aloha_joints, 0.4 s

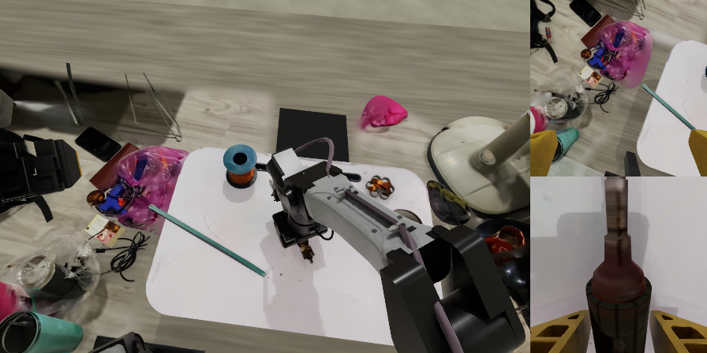R joints 34 114 74 -52 0 5, 288 -35 16, -2 -1 -100, 48 -88 0, 39. L joints 32 76 97 -84 7 11, 240 356 312, 44 15 -89, 33 -94 1, 94. Camera 90 15 696, 43 5 -90, 12 -99 0
[0.557, 1.327, 1.692, -1.474, 0.114, 0.195, 1.00, 0.593, 1.988, 1.289, -0.899, 0.006, 0.090, 0.42]

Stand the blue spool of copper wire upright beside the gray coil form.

[0.557, 1.327, 1.692, -1.474, 0.114, 0.195, 1.00, 0.606, 1.982, 1.294, -0.902, 0.010, 0.104, 0.77]
